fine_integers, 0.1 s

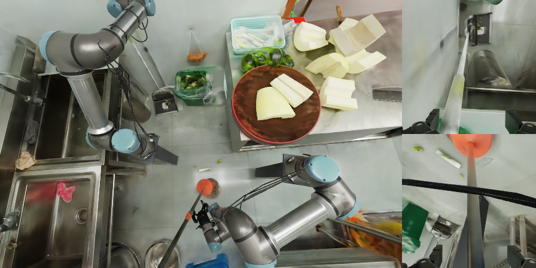R -321 102 -348, 62 53 -58, -75 62 -23, 87. L 703 681 133, -11 43 -90, -97 -25 -1, 88. Camera -107 -1 984, 24 11 -97, 15 -99 -8
-32122,10199,-34762,-10469,19278,2375,8718,70263,68052,13333,-22264,17184,5121,8759

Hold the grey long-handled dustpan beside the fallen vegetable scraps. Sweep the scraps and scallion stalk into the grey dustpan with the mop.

-31696,10563,-35160,-10357,19302,2405,8719,70335,68376,12713,-22430,17013,5148,8760
